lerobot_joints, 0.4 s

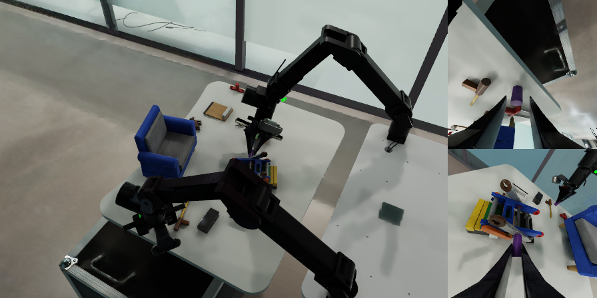R joints 14 135 82 -19 -59 -102, 390 -33 53, -10 86 -49, 82 35 45, 15. L joints 8 140 109 -47 11 -136, 517 326 30, 20 -17 -96, 61 79 -1, 38. Camera 58 757 1024, 32 -58 -75, -88 -48 0
{"right_j1.pos": 14.2, "right_j2.pos": 135.0, "right_j3.pos": 81.8, "right_j4.pos": -19.2, "right_j5.pos": -59.5, "right_j6.pos": -102.3, "right_grip.pos": 16, "left_j1.pos": 7.7, "left_j2.pos": 140.3, "left_j3.pos": 108.6, "left_j4.pos": -46.6, "left_j5.pos": 11.4, "left_j6.pos": -135.7, "left_grip.pos": 40}

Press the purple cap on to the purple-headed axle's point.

{"right_j1.pos": 14.2, "right_j2.pos": 135.0, "right_j3.pos": 81.8, "right_j4.pos": -19.2, "right_j5.pos": -59.5, "right_j6.pos": -102.3, "right_grip.pos": 0, "left_j1.pos": 7.6, "left_j2.pos": 141.9, "left_j3.pos": 108.7, "left_j4.pos": -45.2, "left_j5.pos": 11.4, "left_j6.pos": -135.3, "left_grip.pos": 41}
